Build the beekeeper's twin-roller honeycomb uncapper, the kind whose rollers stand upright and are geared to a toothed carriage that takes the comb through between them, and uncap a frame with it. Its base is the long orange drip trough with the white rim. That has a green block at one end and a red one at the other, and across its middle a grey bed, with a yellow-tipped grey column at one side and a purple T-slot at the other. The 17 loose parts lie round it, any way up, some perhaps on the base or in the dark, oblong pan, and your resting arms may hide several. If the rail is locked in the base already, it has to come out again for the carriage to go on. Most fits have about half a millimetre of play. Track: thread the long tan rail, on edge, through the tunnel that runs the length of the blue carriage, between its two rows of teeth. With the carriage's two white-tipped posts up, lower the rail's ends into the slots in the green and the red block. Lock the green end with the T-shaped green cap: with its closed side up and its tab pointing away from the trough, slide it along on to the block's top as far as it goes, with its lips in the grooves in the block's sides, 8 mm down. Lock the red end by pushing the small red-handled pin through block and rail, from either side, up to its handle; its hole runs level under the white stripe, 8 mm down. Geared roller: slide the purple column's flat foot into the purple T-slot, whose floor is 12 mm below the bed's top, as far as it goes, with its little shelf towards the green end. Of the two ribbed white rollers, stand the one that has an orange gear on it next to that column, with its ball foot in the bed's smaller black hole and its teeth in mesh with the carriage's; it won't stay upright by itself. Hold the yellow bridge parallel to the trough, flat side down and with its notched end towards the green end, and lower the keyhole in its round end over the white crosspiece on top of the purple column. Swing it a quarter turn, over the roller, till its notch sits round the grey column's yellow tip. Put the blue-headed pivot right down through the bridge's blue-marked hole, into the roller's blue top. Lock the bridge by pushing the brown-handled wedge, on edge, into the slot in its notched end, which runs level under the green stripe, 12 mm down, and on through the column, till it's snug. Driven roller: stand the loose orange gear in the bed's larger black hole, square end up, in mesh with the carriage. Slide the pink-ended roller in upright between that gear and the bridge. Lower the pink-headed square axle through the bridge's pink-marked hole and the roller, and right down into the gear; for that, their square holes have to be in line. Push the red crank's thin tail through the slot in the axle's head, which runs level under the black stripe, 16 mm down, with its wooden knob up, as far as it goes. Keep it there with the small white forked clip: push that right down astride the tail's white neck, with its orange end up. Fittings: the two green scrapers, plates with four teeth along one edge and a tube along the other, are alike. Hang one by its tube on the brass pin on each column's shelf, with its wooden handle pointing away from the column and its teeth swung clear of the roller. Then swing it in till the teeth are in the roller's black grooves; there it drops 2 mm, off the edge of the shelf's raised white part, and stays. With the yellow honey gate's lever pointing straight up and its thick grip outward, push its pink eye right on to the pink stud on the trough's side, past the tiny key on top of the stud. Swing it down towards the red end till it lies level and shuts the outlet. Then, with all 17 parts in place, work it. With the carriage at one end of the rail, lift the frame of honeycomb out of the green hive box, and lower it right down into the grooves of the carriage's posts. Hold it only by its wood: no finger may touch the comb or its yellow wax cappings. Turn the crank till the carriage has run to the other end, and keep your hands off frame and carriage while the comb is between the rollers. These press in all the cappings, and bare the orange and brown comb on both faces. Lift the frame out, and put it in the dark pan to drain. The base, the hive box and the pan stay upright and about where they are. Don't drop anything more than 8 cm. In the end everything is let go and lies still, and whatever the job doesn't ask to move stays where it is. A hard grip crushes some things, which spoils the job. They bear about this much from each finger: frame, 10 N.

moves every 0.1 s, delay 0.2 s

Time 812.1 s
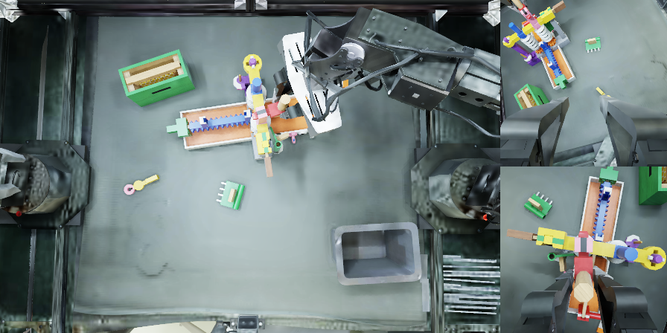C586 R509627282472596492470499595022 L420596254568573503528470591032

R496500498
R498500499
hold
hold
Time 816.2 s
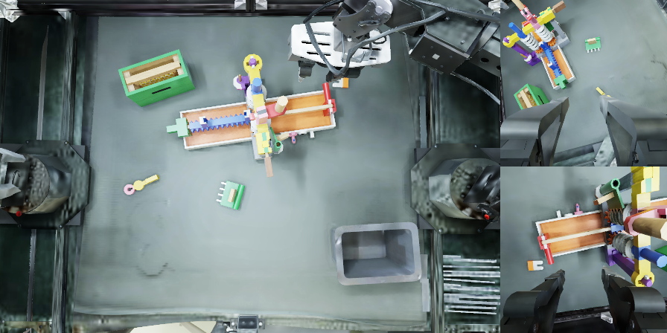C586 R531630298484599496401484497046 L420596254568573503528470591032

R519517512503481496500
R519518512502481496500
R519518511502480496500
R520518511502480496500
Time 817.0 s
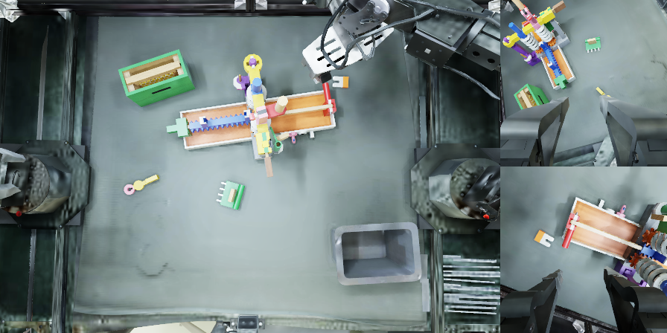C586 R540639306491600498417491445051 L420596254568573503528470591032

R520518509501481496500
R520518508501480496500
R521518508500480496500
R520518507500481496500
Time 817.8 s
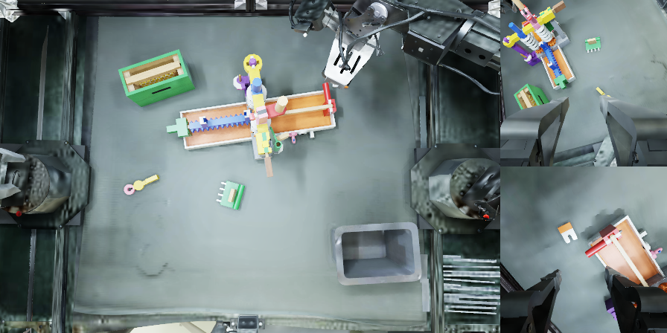C586 R548648312498600500457499410052 L420596254568573503528470591032

R521521505499481496500
R521521504498481497500
R517516503498488497500
R514516502499494498500
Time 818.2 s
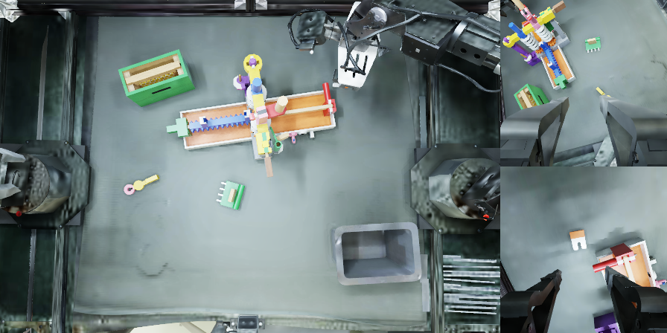C586 R552653315501600500483500401052 L420596254568573503528470591032

R512516500499496498500
R513517500498496498500
R513515500498497498500
R512513500499498498500
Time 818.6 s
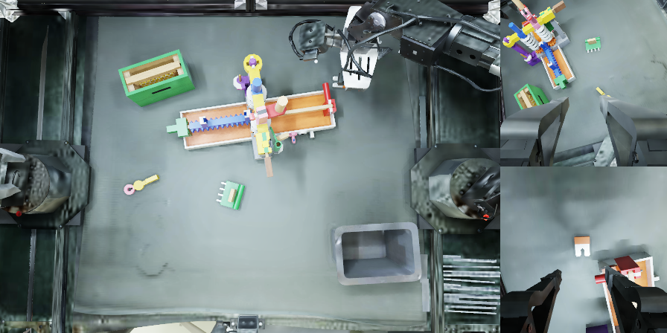C586 R553656316501600500492500400052 L420596254568573503528470591032

R511513500
R510513499
R510513499
R509510499
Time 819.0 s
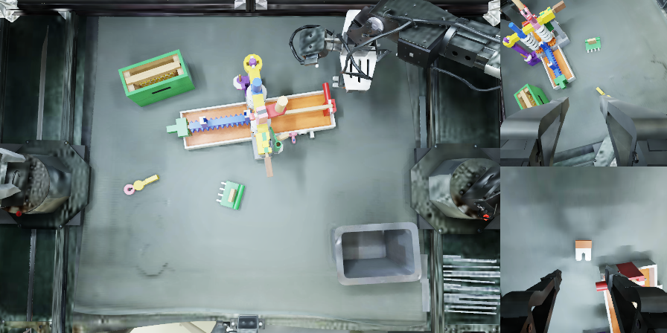C586 R553659317502600501494501400052 L420596254568573503528470591032

R509507499
R510506498
R510506498
R510505498
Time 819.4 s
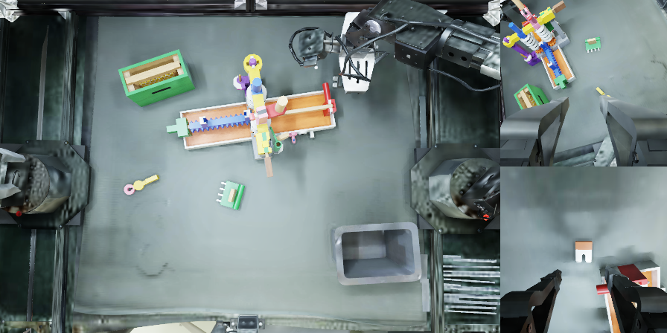C586 R554661316502600500494501400052 L420596254568573503528470591032

R509505499
R509504499
R510505499
R509505499
R509505499
R509505499
R509504499
R509504499
R508503499
R508503499
R507503499
R507503499
R507503499
R506503499
R507503499
R507503500
R506503499
R506503499
R506503499
R506503499
R507503499
R506502500
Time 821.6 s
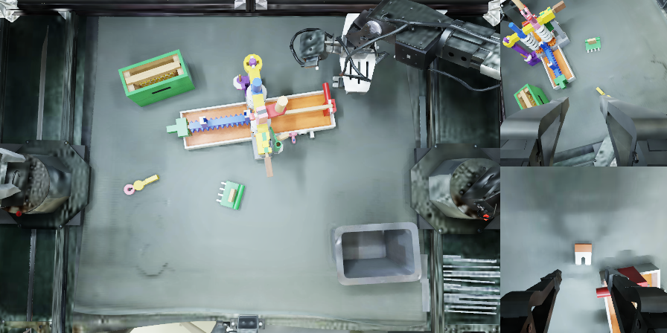C586 R554661316502600500494500400052 L420596254568573503529470591032

R504501500
hold
hold
hold
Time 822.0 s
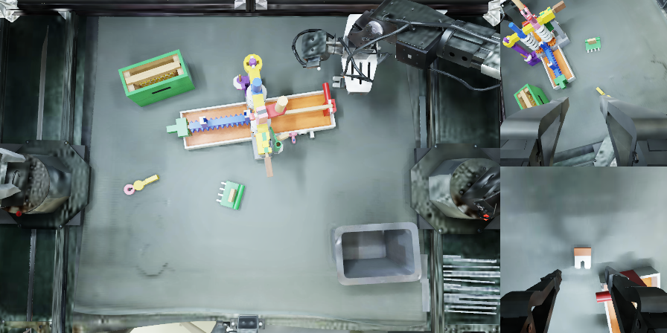C586 R556662316503600499493499400052 L420596254568573503529470591032

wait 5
R499502500
R500506500
R500506500
R500508499
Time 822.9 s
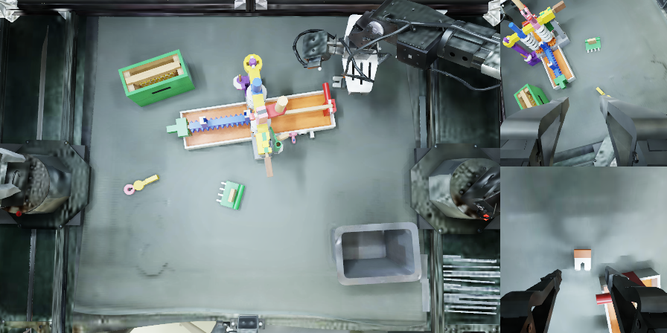C586 R556663316503600499493500400052 L420596254568573503529470591032

R500509500
R500508500
R500508499
R500509499
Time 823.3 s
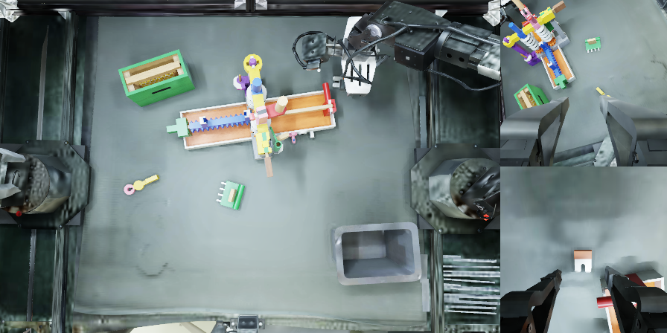C586 R556665316503600500493500400052 L420596254568573503529470591032

R500508499
R501508499
R500509499
R500508500
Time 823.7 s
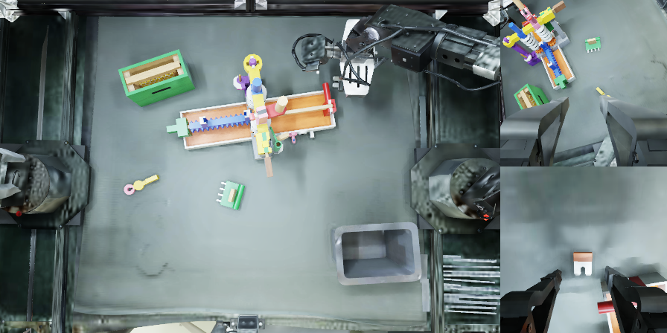C586 R556667316503600500493500400052 L420596254568573503529470591032

R501508499
R501509499
R501509500
R500509500
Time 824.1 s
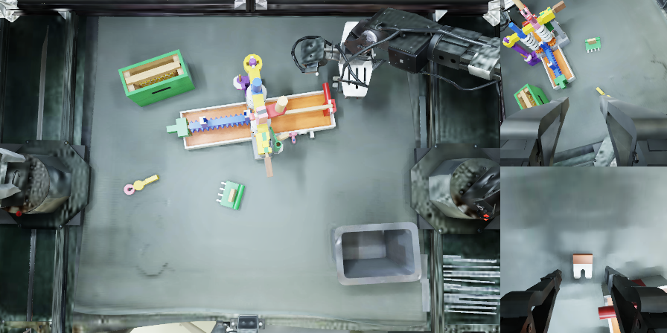C586 R556669316503600500493500400052 L420596254568573503529470591032

R501510499
R501509499
R501507500
R501506500
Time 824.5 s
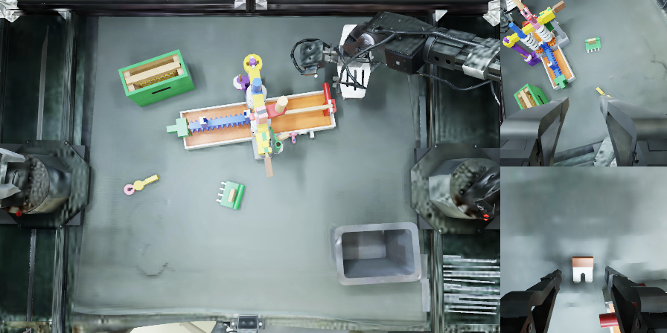C586 R556672316503600500494500400052 L420596254568573503529470591032

R501506499
R501506499
R501506499
R501506499
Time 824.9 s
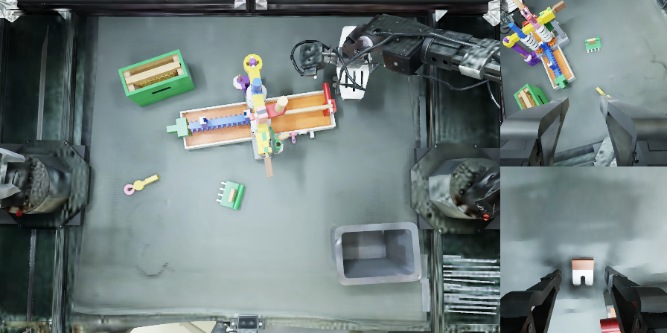C586 R556673316503600500494500400052 L420596254568573503529470591032

R501504499
R501503500
R500500500
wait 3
R500501500500500500460
R500500500500500500460
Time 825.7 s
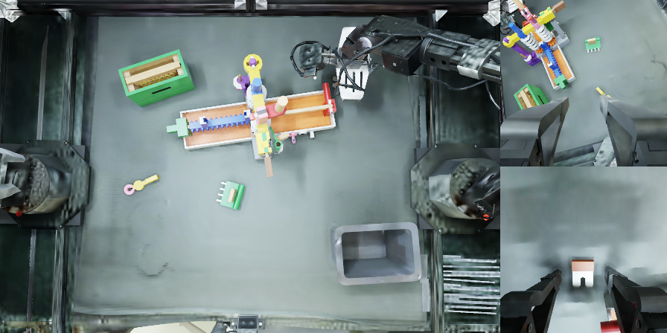C586 R556674316503600500494500400052 L420596254568573503529470591032

R500501500500500500462
R501501499500500500475
R500501500500500500476
R500501500500500500476
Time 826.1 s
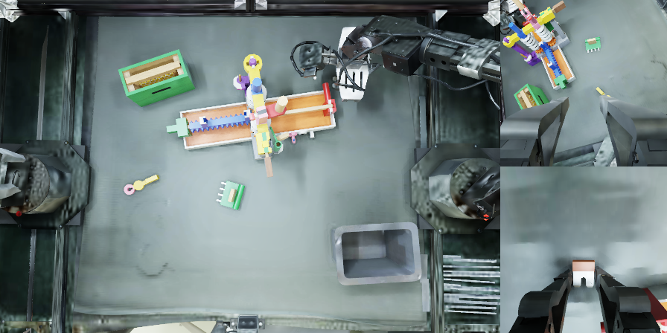C586 R556674316503600500494500400026 L420596254568573503529470591032

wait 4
R500485500
R500469500
R494449500501503504490
R485437503503506508490
R479439499502511512490
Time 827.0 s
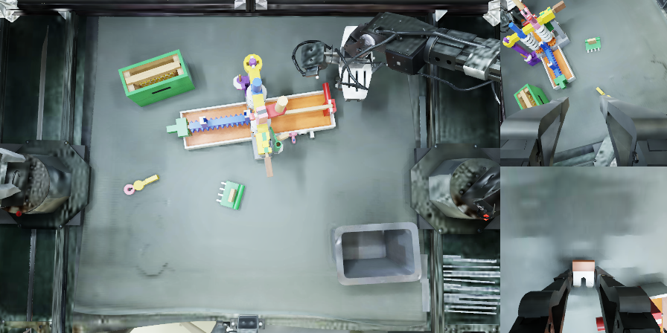C586 R557667315503600498493498400026 L420596254568573503529470591032

R476447494500515514490
R475455489497516515490
R475459487496516515490
R475462485494516514490
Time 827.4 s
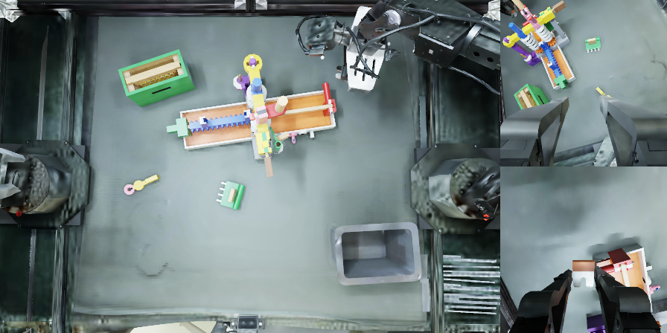C586 R551651312489599498478495403026 L420596254568573503529470591032

R475464484493516514490
R475466482492515514490
R475467482491515514490
R475468482490515513490
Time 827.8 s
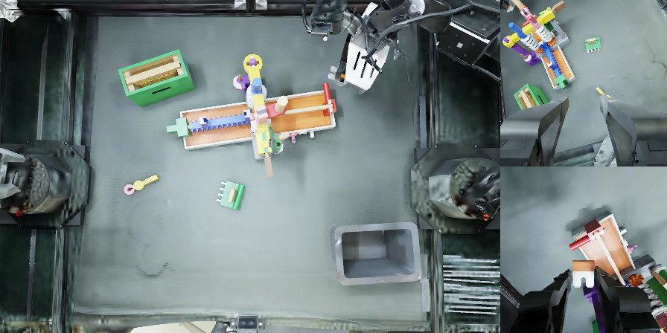C586 R544641306474596492460482410026 L420596254568573503529470591032

R476468481490514513490
R476468480489513513490
R476469479488513512490
R477471478487512511490
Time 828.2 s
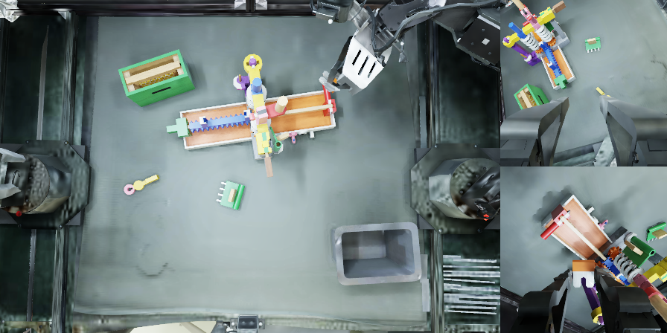C586 R538634299459590486448464423026 L420596254568573503529470591032

R478471478486511511490
R479472479485511511490
R480472479485511510490
R481474478484511509490
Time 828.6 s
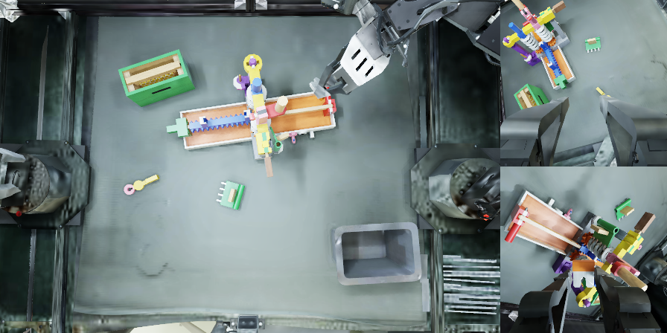C586 R531626292446581479442445440026 L420596254568573503529470591032

R482475478483510508490
R483476479483510508490
R484476480483509508490
R485476481482509507490
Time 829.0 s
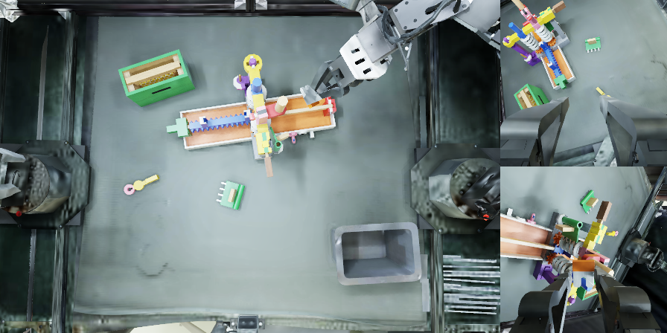C586 R525619285435571472440430462026 L420596254568573503529470591032

R485476481482509507490
R486477482481508506490
R486477483481508506490
R487478484481507506490
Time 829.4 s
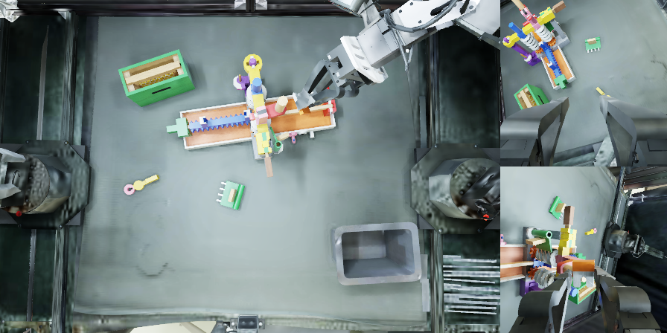C586 R520612280427559466441420487026 L420596254568573503529470591032

R488479485481507506490
R489479486481507505490
R489479487480506504490
R489480488480506504490
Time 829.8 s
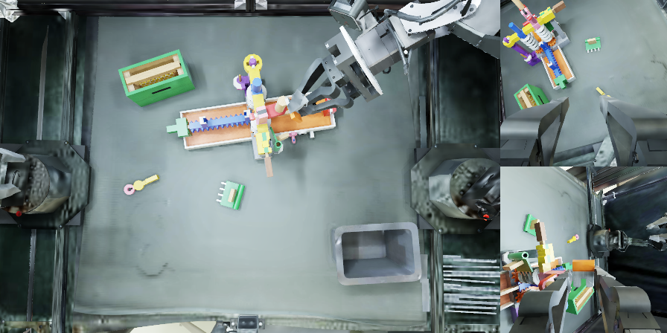C586 R516606276420546462446417514026 L420596254568573503529470591032

R489482489480506504490
R490484491480505504490
R490485491480505503490
R491486493479505503490
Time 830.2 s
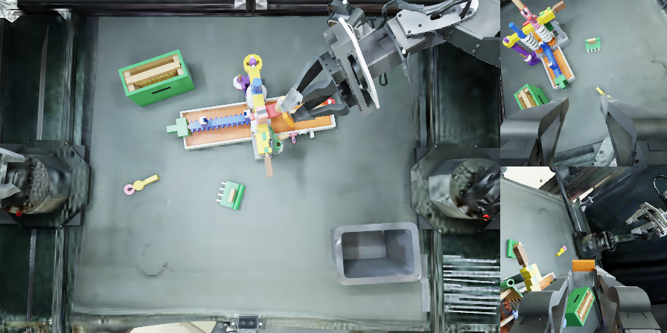C586 R513600273415534460451421538026 L420596254568573503529470591032

R491488494479505502490
R490491496478504502490
R490493497478504501490
R491494499478504501490
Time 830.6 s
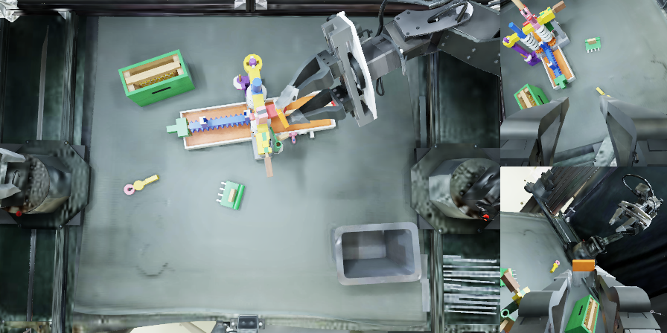C586 R510595272411521460457433560026 L420596254568573503529470591032

R491495499478504501490
R491497500478504501490
R491499501479504501490
R491503502478504500490
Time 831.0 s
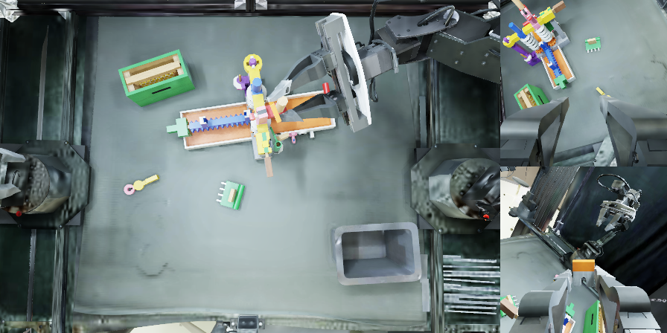C586 R507593274408511462462451579026 L420596254568573503529470591032

R492505503478504500490
R492509504478504499490
R492513506478504499490
R492522506479504498490
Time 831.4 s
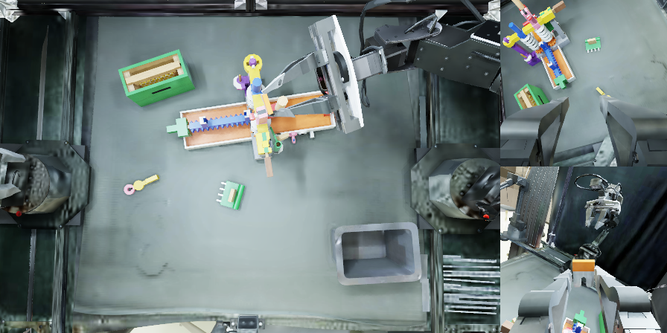C586 R505595277405503468468473591026 L420596254568573503529470591032

R493528505480503498490
R494522501485501498490
R495518499491500499490
R496516497494499500490
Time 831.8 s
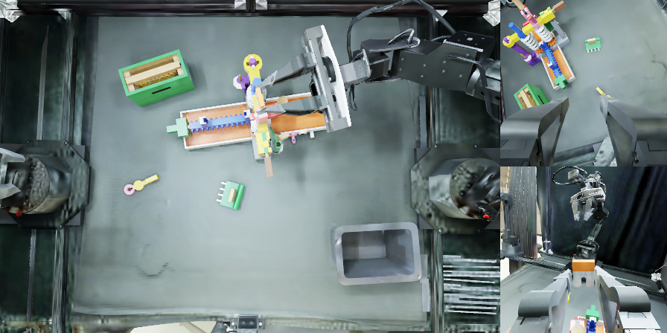C586 R503603281404500473473495596026 L420596254568573503529470591032

R497515496496499500490
R498513495497499500490
R498506495
R498505494
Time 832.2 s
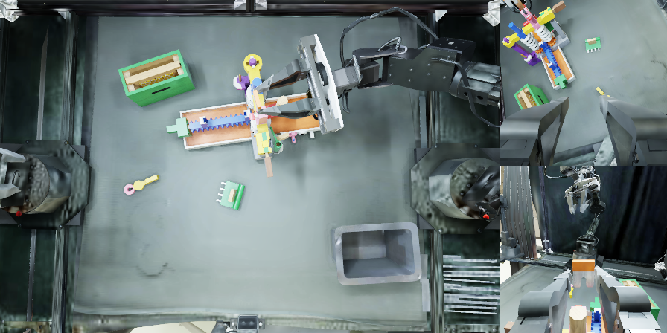C586 R502609282403500474474500597026 L420596254568573503529470591032

R498505494
R498506494
R499505494
R499504494
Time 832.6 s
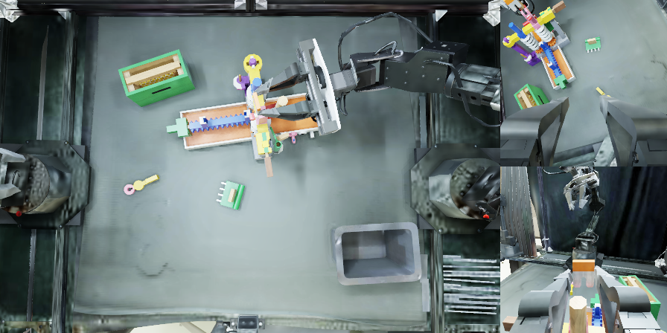C586 R502612282403500475475500597026 L420596254568573503529470591032

R498505495
R498503495
R499499495
R499498494
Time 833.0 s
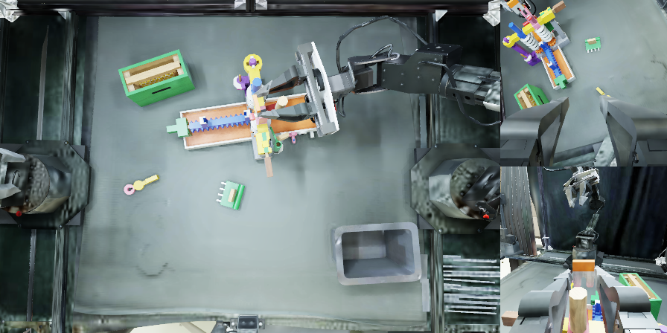C586 R502614282403500475475501597026 L420596254568573503529470591032

R499498494
R498498495
R498498495
R498497495
R498497495
R498497494
R498497494
R498497494
R499497495
R499497495
R499498496
R499498497
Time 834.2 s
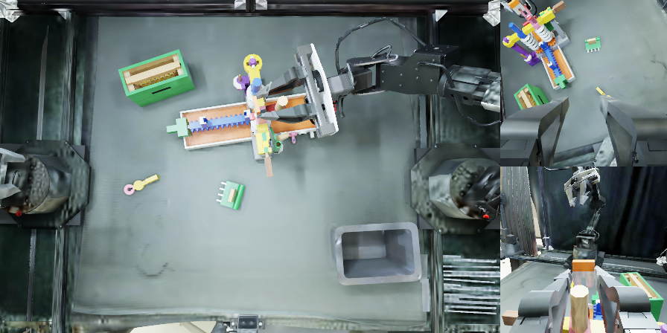C586 R502615281403500474474501597026 L420596254568573503529470591032

R499498496
R499498496
R499498496
R499498497
R499498496
R499498497
R499499498
R499499499
R499499498
R499499498
R499499498
R499499499
R499499499
R499498499
R499498499
R499500498
R499501497
R500502496500498501490
R500504497
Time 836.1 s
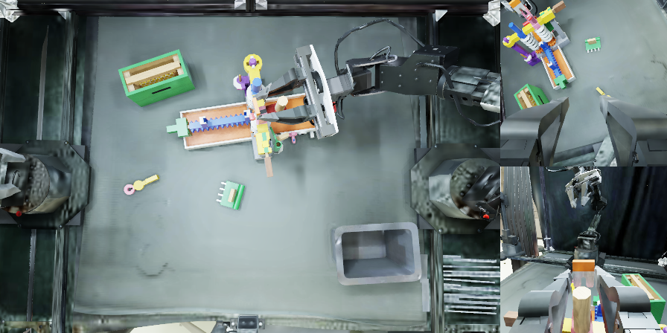C586 R502614281404499473473501596026 L420596254568573503529470591032

R500503497
R500502498
hold
hold
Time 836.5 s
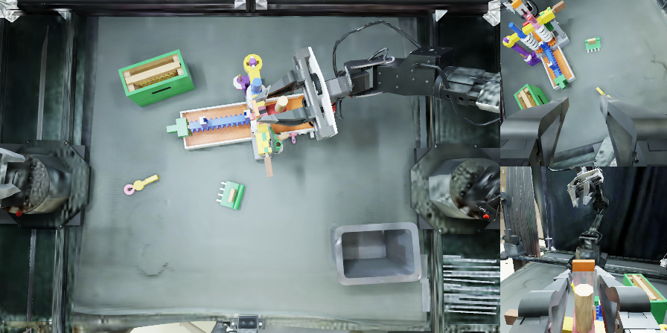C586 R502615280404499472472501596026 L420596254568573503529470591032

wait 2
R500501499
R500503500
R500504500
R500504500500500501490
R500503500
hold
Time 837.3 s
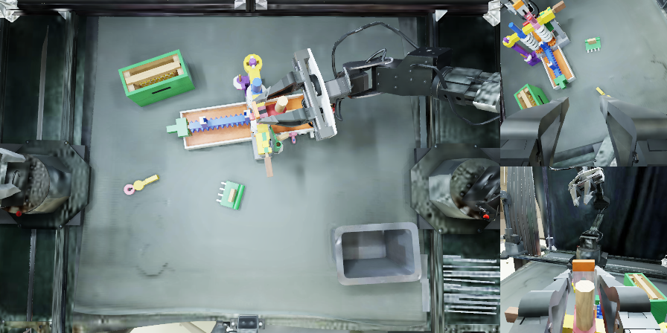C586 R502617280404499472472500596026 L420596254568573503529470591032

hold
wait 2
R500502501
R500503501
R500503501
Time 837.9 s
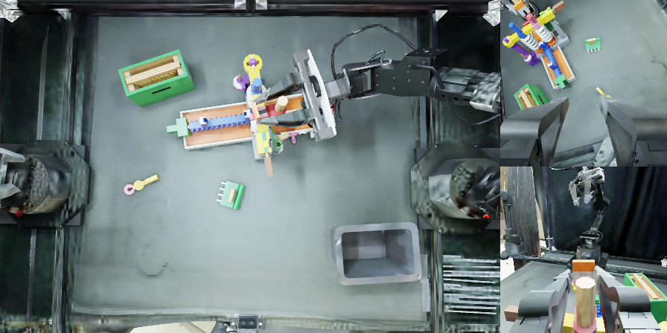C586 R502617280404498472472500596026 L420596254568573503529470591032

R500502501
R500501502
hold
hold
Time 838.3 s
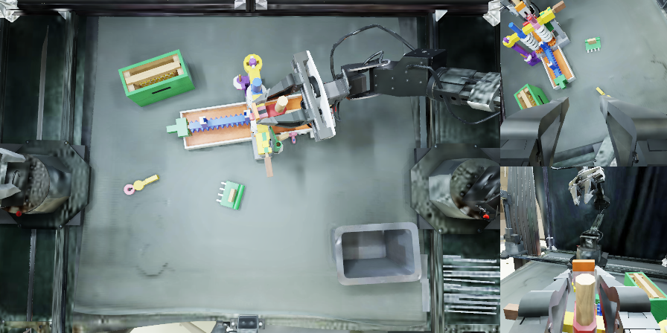C586 R502618280404498472472500596026 L420596254568573503529470591032

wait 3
R500501501
R500503502
R500503502
R500501501
hold
hold
R501502502500501500490
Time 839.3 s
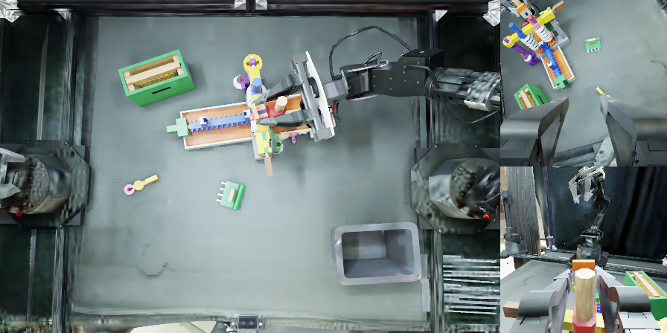C586 R502619280404498471471501596026 L420596254568573503529470591032

R501503502
R501503502
R501502501
R501502502
R501502501
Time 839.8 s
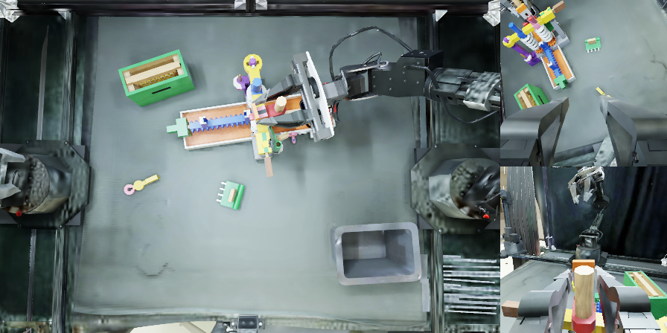C586 R502620280404498472472500596026 L420596254568573503529470591032

R501501501
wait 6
R501503501
R501506500
R501507500
R500506501
R500505501
R500504500
R500503501
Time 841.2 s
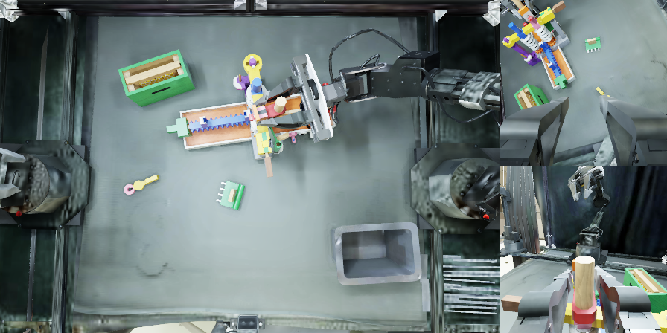C586 R502622280404498472472501596026 L420596254568573503529470591032

R500502500
hold
R500502501
R500502501
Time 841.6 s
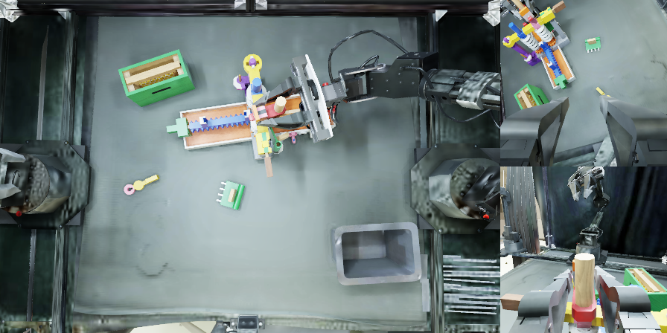C586 R502622280404497472472500596026 L420596254568573503529470591032

R500502500
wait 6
R500502501
R500504501
R500504500
R500503500
R500504500
R500504500
R500504500
R500503500
R500503500
R500503500
R500502500
R500500501500500500490
R500501501500500500516
R500500501500500500516
R500501501500501500513
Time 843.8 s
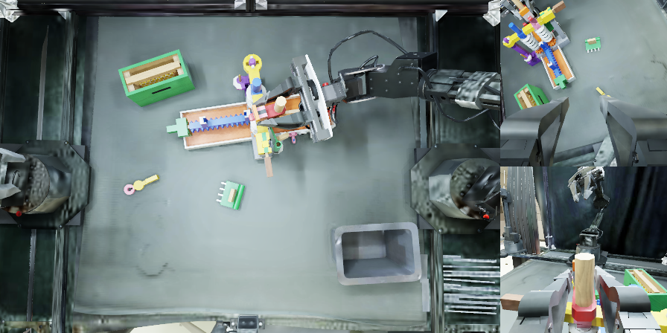C586 R502622280404497472472500596027 L420596254568573503529470591032

hold
hold
hold
hold
